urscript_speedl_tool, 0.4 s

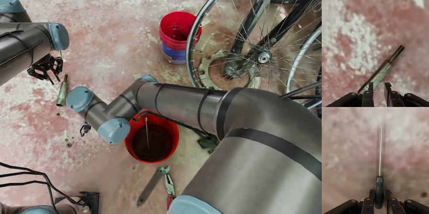R -141 751 231, 26 97 -1, 3 0 100, 21. L -448 672 439, 1 98 -20, 77 12 62, 23. Camera 765, 2 91 42, 100 -2 0

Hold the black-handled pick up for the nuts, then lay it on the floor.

speedl(in_tool([0.000, 0.002, -0.077, 0.00, 0.03, 0.00]), a=5) # right
rq_move(254) # right
speedl(in_tool([0.000, 0.000, 0.000, 0.00, 0.00, 0.00]), a=5) # left
rq_move(188) # left
